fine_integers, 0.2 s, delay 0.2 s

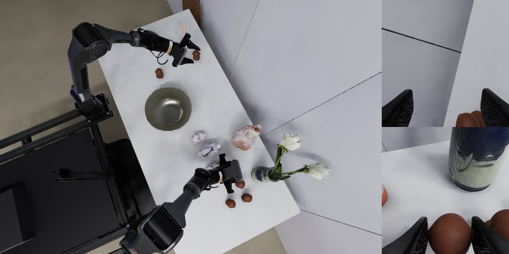R 469 -230 64, 74 -17 -65, -23 -97 -1, 39. L 519 324 128, 80 -31 -51, -58 -24 -78, 61. Camera 279 -163 953, 10 21 -97, 91 -41 0
46873,-23001,6423,27552,-3308,12678,3919,51918,32378,12776,-18004,16622,-12954,6138

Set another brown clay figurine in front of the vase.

46704,-23219,4918,27490,-3276,12521,0,51779,35009,10408,-21554,14122,-15340,6128
